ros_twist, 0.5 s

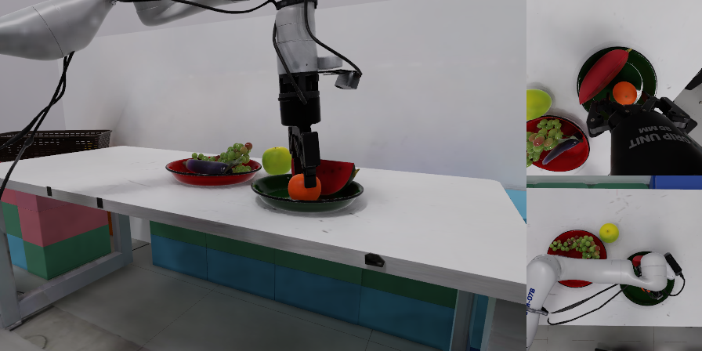R 551 -158 44, 8 -4 -100, -50 -86 -1, 84. Camera 99 -639 203, 57 79 -22, 81 -59 0

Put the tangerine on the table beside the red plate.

twist: {linear: {x: 0.001, y: -0.001, z: -0.024}, angular: {x: 0.00, y: 0.00, z: 0.00}}
gripper: {position: 0.084}
